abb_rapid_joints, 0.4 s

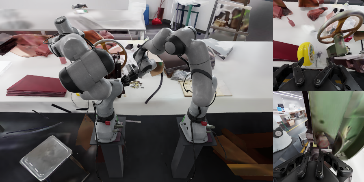R joints 59 25 -13 -124 103 127 -142, 328 247 113, -22 84 -49, 97 23 -3, 27. L joints 14 -50 22 -154 2 128 29, 347 513 368, 45 -3 -89, 1 -100 4, 88. Camera -724 101 966, 75 0 -66, 0 -100 0
T_ROB_R: MoveAbsJ [58.6,25.3,-13.1,-124.0,103.0,126.9,-142.0], vmax, fine, tool0;
T_ROB_R: g_MoveTo 27.0;
T_ROB_L: MoveAbsJ [14.0,-49.6,22.0,-153.6,2.3,128.4,28.8], vmax, fine, tool0;
T_ROB_L: g_MoveTo 87.8;

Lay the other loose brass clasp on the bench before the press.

T_ROB_R: MoveAbsJ [57.3,21.8,-16.7,-126.4,97.0,129.6,-138.6], vmax, fine, tool0;
T_ROB_R: g_MoveTo 27.2;
